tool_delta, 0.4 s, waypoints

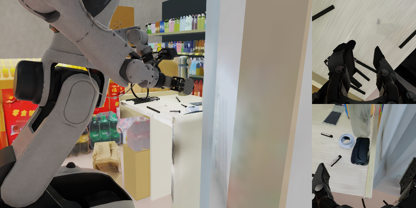R 96 132 921, 74 28 61, 64 -3 -76, 121. L 13 154 1226, 41 90 -16, -36 0 -93, 27. Camera 265, 0 21 98, 100 0 0

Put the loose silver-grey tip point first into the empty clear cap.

L504536585493488515499
